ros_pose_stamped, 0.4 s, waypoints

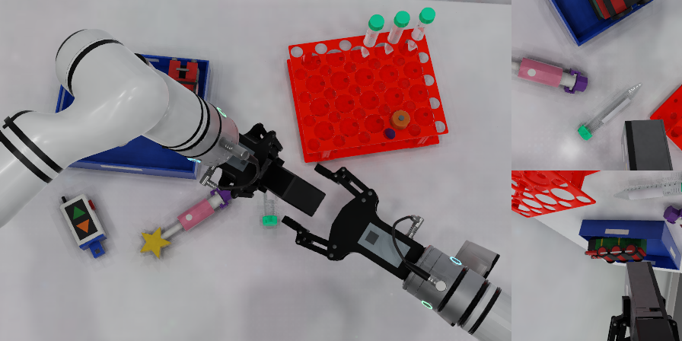R 340 -31 210, 57 81 -16, -81 53 -24, 62. L 385 18 159, 1 -40 -92, 81 -53 24, 31. Camera 172 31 932, 27 0 -96, 0 -100 0
right_pose: {position: {x: 0.3395, y: -0.0307, z: 0.2098}, orientation: {x: -0.429, y: 0.628, z: 0.226, w: 0.609}}
right_gripper: {position: 0.0624}
left_pose: {position: {x: 0.3851, y: 0.0179, z: 0.1594}, orientation: {x: 0.871, y: 0.447, z: -0.088, w: 0.185}}
left_gripper: {position: 0.0308}

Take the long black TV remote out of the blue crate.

right_pose: {position: {x: 0.3485, y: -0.0158, z: 0.2074}, orientation: {x: -0.430, y: 0.627, z: 0.228, w: 0.609}}
right_gripper: {position: 0.0635}
left_pose: {position: {x: 0.3851, y: 0.0180, z: 0.1593}, orientation: {x: 0.871, y: 0.447, z: -0.088, w: 0.185}}
left_gripper: {position: 0.0000}
